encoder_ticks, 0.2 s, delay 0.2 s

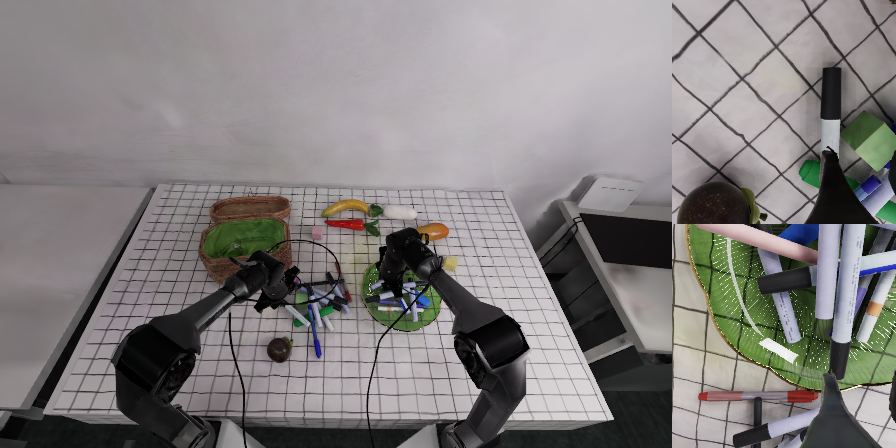R joints 23 105 -86 -1 69 102, 351 -146 127, 9 2 -100, -97 -22 -10, 33. L joints -27 97 -68 4 55 -81, 317 136 99, 18 -4 -98, 75 -65 16, 33. Camera -65 10 894, 63 -2 -78, 1 -100 3
2306,3246,1073,2041,2831,3206,33,1740,3150,1271,2093,2673,1129,33

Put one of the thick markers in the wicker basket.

2314,3272,1052,2035,2844,3222,32,1739,3152,1270,2093,2673,1128,32
